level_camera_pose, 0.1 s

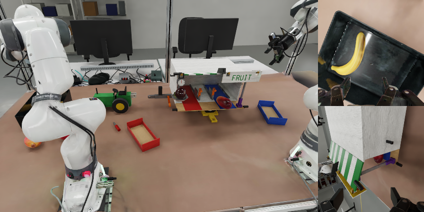R 655 343 1082, -71 58 -40, 60 80 10, 84. L -733 536 1061, -2 100 2, 61 3 -79, 59. Camera 723, 0 53 85, 100 -1 0
R664586520429558460560580510084 L317634515498600502561503421059

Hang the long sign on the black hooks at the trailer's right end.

R656592505417526451528596504084 L318633513499600501562501422060
